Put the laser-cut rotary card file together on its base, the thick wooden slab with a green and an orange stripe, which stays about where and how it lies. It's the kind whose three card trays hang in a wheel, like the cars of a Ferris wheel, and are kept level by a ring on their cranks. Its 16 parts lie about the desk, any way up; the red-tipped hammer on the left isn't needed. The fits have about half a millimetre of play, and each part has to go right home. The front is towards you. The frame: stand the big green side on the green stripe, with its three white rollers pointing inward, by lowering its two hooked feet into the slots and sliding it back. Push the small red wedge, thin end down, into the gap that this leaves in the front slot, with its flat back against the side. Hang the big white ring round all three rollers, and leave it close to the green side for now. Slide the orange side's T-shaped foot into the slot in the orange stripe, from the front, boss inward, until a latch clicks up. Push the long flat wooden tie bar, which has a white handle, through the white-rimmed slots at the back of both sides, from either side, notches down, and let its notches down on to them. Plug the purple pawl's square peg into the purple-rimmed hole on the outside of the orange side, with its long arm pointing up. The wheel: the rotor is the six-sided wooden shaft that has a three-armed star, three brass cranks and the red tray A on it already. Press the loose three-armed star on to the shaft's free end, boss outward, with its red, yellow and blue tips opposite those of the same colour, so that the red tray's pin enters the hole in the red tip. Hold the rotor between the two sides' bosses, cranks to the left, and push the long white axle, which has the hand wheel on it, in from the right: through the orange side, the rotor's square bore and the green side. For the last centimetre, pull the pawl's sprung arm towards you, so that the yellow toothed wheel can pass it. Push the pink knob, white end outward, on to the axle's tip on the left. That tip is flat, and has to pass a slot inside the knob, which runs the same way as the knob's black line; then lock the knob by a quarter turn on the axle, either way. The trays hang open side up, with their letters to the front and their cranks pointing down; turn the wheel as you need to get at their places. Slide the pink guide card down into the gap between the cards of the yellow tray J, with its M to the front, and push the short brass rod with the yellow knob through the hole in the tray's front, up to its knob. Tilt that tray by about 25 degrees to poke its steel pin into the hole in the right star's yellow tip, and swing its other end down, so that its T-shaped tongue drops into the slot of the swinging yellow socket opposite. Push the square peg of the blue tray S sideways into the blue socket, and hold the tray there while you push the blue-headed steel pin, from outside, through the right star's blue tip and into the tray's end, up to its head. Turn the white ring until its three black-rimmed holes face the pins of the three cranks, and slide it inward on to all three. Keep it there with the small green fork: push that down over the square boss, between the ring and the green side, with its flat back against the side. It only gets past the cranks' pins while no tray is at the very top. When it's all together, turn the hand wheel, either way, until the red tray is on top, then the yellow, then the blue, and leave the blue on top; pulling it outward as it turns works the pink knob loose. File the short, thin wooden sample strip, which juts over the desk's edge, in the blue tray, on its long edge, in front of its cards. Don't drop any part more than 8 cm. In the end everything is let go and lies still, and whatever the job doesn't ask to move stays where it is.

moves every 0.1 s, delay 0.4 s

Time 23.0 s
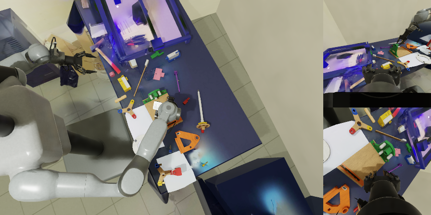C576 R519815336511591540512459590034e473722225 L413785383582556511510505401090e277747330

R510509498497488485500
R510508498497488485500
R511508497497489485500
R510508498497489485500
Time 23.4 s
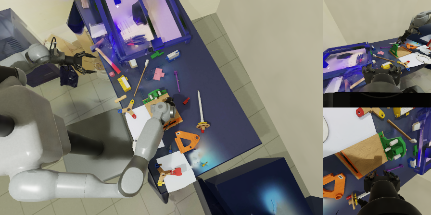C576 R523818335523589539491462592034e473721224 L413785383582556511510505401090e277747330

R510509498496488485500
R510509498496488485500
R510509499497488485500
R508509499497489486500
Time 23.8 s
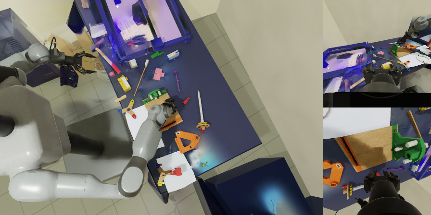C576 R528821335536584540468470590034e473721224 L413785383582556511510505401090e277747330

R506509498497491488500
R504508499498493491500
R501505500499496496500
R503504499499497496500
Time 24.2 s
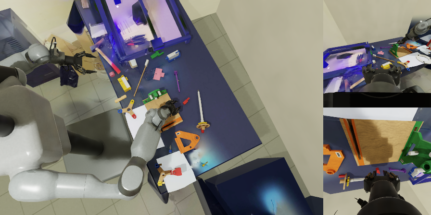C576 R534824334548576544446486583034e473721224 L413785383582556511510505401090e277747330

R505503500499495493500
R505506499498494493500
R504507498498495493500
R504504499499497495500
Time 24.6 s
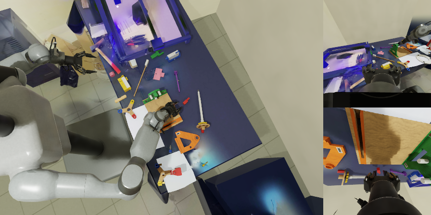C576 R535826334552572546440492580034e473721224 L413785383582556511510505401090e277747330

R501504499
hold
hold
hold
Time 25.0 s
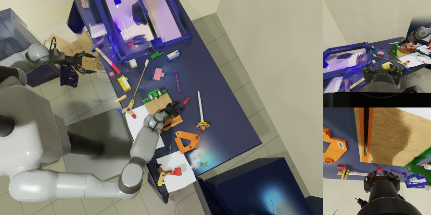C576 R537827334555568549434500575034e473722225 L413785383582556511510505401090e277747330

hold
R504506504
R507510507
R507511508500499499500
R506509507
R504506503
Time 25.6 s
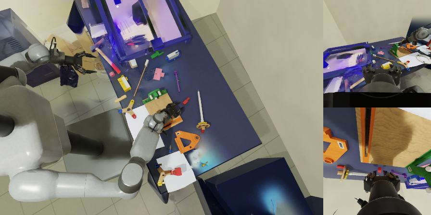C576 R538828334555567549434500575034e473723225 L413785383582556511510505401090e277747330

R503505503
R503505503
R503505503
R503505503
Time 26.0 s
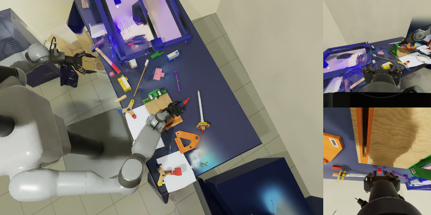C576 R540831337555567550433501574034e472725229 L413785383582556511510505401090e277747330

R503505503
R502505503
R501503502500500500466
R500501501500500500466
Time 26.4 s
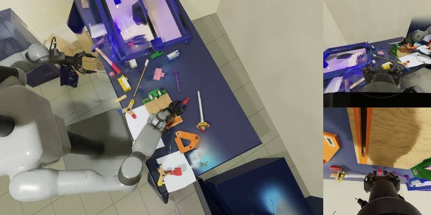C576 R542833338556567550433501574034e472727232 L413785383582556511510505401090e277747330

R500500500500500501477
R500500500500500500483
R500500500500500500483
R500500500500500500483
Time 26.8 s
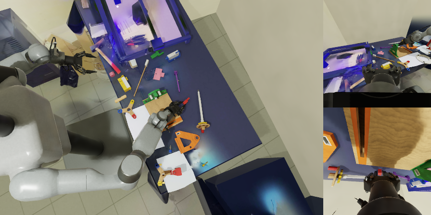C576 R543834339556567550433501574020e471728233 L413785383582556511510505401090e277747330

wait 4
Le494490509
Le489479518
L499502499e488473523
Le489471524
Le489469527
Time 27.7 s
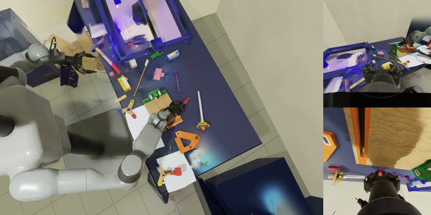C576 R543834339555567550433501574018e471728233 L413785383583555511510504401090e276745332

Le490465529
Le492463531
Le494462532
Le496461533
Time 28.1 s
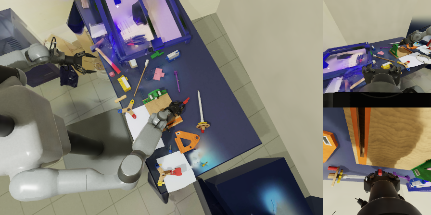C576 R543834339555567550433501574018e471728233 L413785383583555511510505401090e273738338

Le498461533
Le500461533
Le503460533
Le505460533
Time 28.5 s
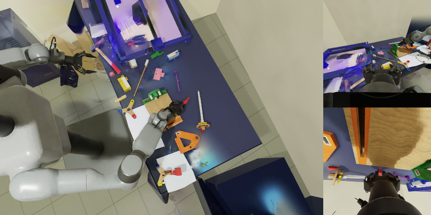C576 R543834339555567550433501574018e471728233 L413785383582556511509505401090e270726348

Le508461533
Le510461533
Le512462532
hold
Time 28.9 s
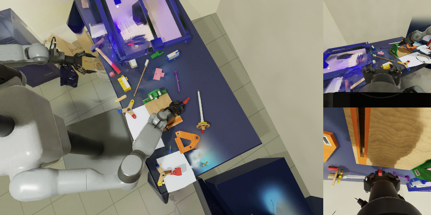C576 R543834339555567550433501574018e471728233 L413785383582556511509505401090e270716356

hold
L502499500
hold
hold
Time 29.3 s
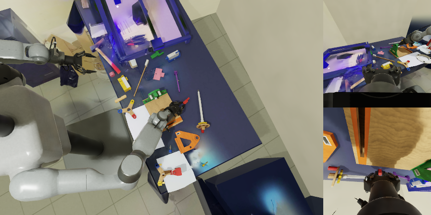C576 R543834339555567550433501574018e471728233 L413785383582556511509505401090e272705365

hold
hold
hold
hold
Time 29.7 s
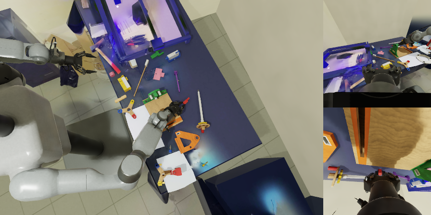C576 R543834339555567550433501574018e471728233 L413785383582556511510505401090e273703367

hold
L511496490503501497460
L523493481505501494460
L528492473505502493460
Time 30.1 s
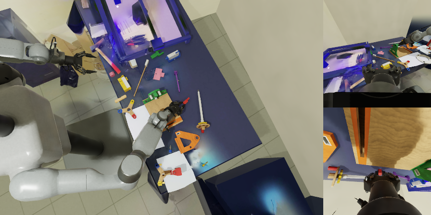C576 R543834339555567550433501574018e471728233 L413785383582556511510505401090e274702368

L528492473505502493474
L528492473505502493486
L528492473505502493494
L527493473505502493500
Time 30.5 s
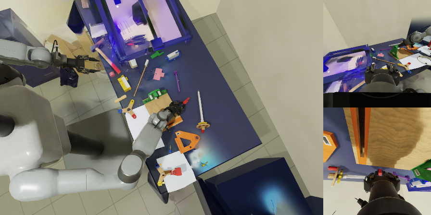C576 R543834339555567550433501574018e471728233 L420783378586550514510511401048e278705374

L527493473506502493500
L527493473506503494500
L527493473506503494500
L528492475506502493500
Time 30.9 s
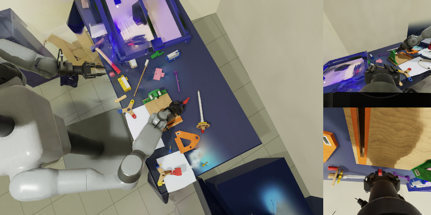C576 R543834339555567550433501574018e471728233 L430780370590541517510518402034e287711385

L528493476505502493500
L528493476505501493500
L528493478506501493500
L528493477505501493500
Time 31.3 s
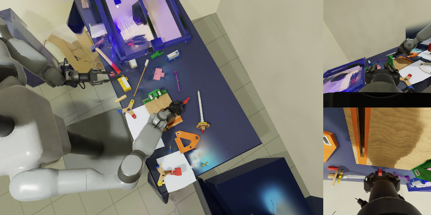C576 R543834339555567550433501574018e471728233 L441777361594530517509526404034e304720397

L528494477505501493500
Re499505497 L528494476505501494500
Re499505497 L527495477505502494500
L528493477506502493500
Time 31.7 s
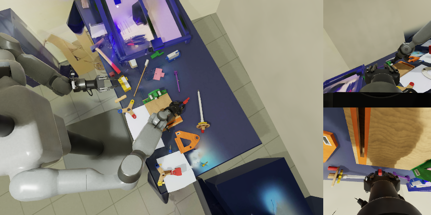C576 R543834339555567550433501574018e471728233 L452773351597519518511534406034e306745386

R501501498 L528494476506501493500
L528495476506501494500
L528495476506502494500
L528494476506502494500
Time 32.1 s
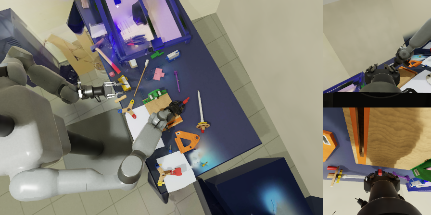C576 R542834339555567550433501574018e471728233 L463770342598508517513540409034e314761377

L527494476506501494500
L528494477506501494500
L529495477506501493500
L528494477506501493500
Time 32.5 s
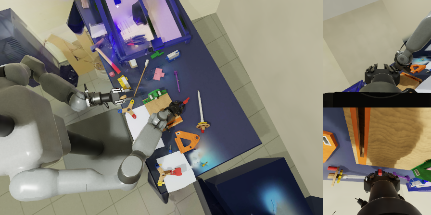C576 R543834339555567550433500574018e471729232 L475766332599495515516548414034e327772369

R498485499501501502490 L516498485504501497500
R496471499502502504490 L506500495
R499471502503501503490
R496475500506503507490
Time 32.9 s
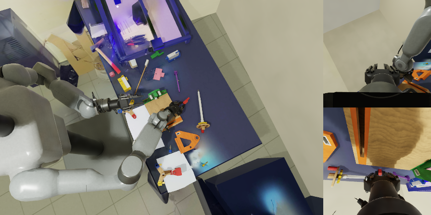C576 R543834339555567550433500574018e471728232 L485764324598485514519553417034e337778364

R488479497508506513490
R488475496510507515490
R489474496510507515490
R489476495510507515490
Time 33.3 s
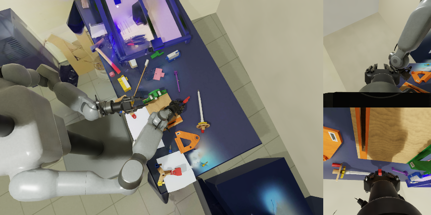C576 R541827338553569550435495576018e472724227 L487763322598484513520554418034e341779362

R488476496510507515490e497500475
R488477496510507516490
R487479495510508516490
R488479495510508515490
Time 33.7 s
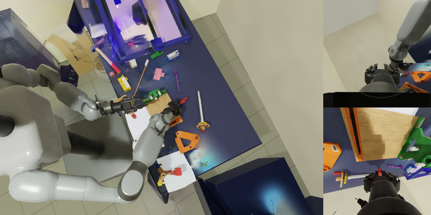C576 R536819336543573554446472580018e473722218 L488763322598483513520554418034e341779362

R486479495510507515490
R487479494510507515490
R487479494510507515490
R487480495510507516490
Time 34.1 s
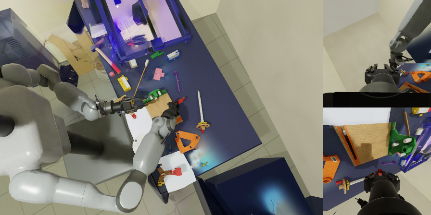C576 R530810335531573561466448579018e471721209 L488763321598484513520554418034e341779362

R487480495510507516490
R488479494509507515490 Le497502496
R487479494509507515490 Le497502495
R486479495510507515490
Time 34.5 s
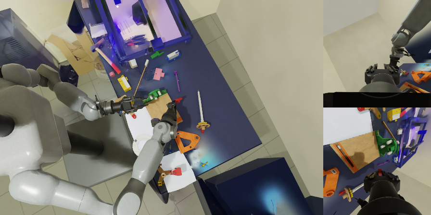C576 R525803333522570568485434574018e469722202 L488763321598484513520554418034e341779362

R486480495510507515490
R487481494509508516490
R487480494509508516490
R487480494509507515490
